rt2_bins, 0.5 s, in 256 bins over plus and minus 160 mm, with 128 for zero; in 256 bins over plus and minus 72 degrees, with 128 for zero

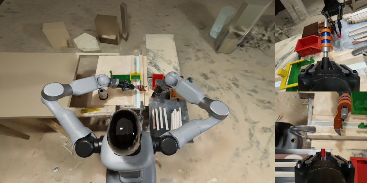R 448 -194 99, 5 37 -93, 100 -1 5, 12. L 512 -37 139, 18 -78 -60, -93 7 -37, 21. Camera -161 -40 1215, 51 -2 -86, -2 -100 2

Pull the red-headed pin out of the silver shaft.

0 126 118 68 114 132 128 255 128 128 128 128 128 128 255
